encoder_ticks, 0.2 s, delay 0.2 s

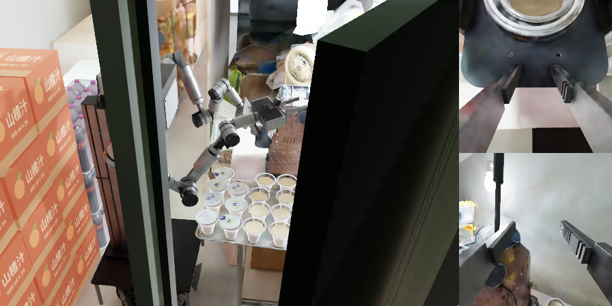R joints 141 -103 -100 -91 12 45 -5, 612 -60 497, 90 41 16, 42 -91 -5, 54. L joints -113 -100 142 -123 17 123 -42, 454 216 177, 54 0 -84, 0 -100 0, 37. Camera 493 -1561 1277, -8 82 -56, 99 10 0
3657,876,915,1013,2185,2560,1991,54,768,910,3661,648,2240,3453,1575,37

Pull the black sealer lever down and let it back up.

3752,754,914,1223,2093,2448,2045,52,785,969,3660,714,2286,3250,1562,36
